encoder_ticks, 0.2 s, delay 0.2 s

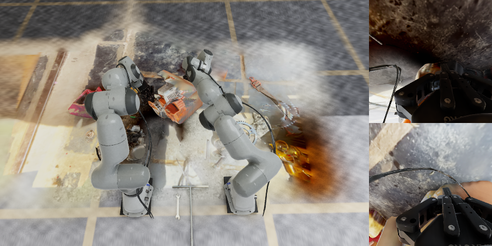R joints -144 -65 144 -61 62 109 -148, 714 -3 47, -10 40 -91, -65 -72 -25, 0. L joints 1 38 2 -96 -26 112 143, 596 239 75, -28 -41 -87, 82 -57 0, 0. Camera -193 16 1232, 46 0 -89, -2 -100 -1
411,1303,3688,1353,2752,3291,360,0,2064,2475,2066,956,1750,3326,3674,0

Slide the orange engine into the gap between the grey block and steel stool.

417,1306,3693,1346,2751,3281,357,0,2063,2457,2061,925,1738,3329,3671,0
